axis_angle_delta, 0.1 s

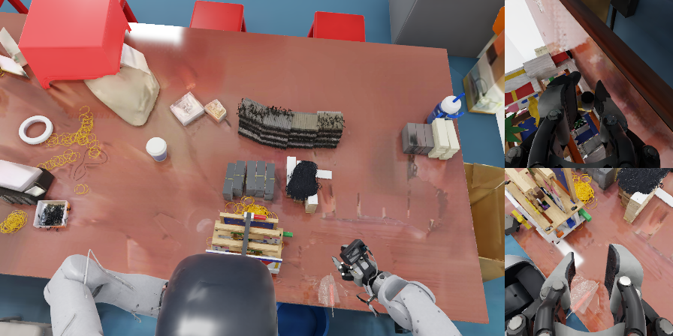R 355 -295 251, 58 61 -53, 71 -70 -3, 34. L 278 0 29, 31 -83 -47, 2 50 -87, 14. Camera 58 -50 1396, 44 2 -90, 8 -100 1

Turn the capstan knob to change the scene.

right position: 0.0 0.0 0.0; gripper: 3.6
left position: 0.0 0.7 0.8; rotation: 0.54 -0.84 -0.02 0.2; gripper: 0.7
